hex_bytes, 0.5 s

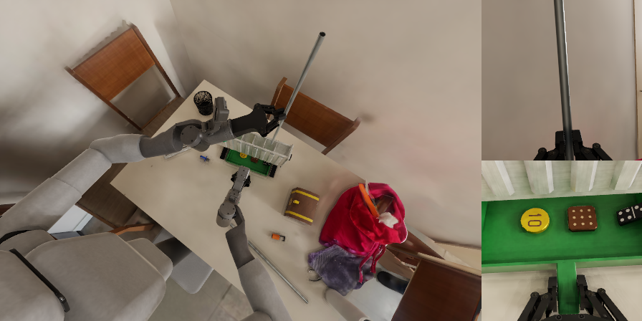R 16 852 174, 28 61 74, 94 0 -35, 20. L 108 423 243, 94 -32 15, 15 0 -99, 9. Camera 871, 0 96 27, 100 0 0

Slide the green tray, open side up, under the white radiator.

7477F470F800800800C9E800800800800800800FFF
